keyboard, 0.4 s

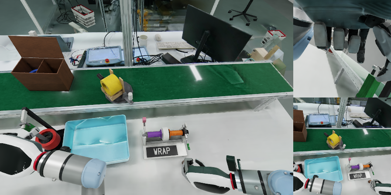R 257 722 123, -3 77 64, -100 1 -6, 40, tips 30 84 194, 32 140 197, 32 113 125, 3 132 142, -23 143 118. L -440 551 186, -37 50 78, -91 -4 -40, 43, tips -21 89 196, -24 145 202, -19 114 125, -3 124 104, 16 127 84. Camera 818, 5 83 56, 100 -6 0

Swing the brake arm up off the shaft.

R> a11 r22 w27 i19 q1 j2 z7 L> z5
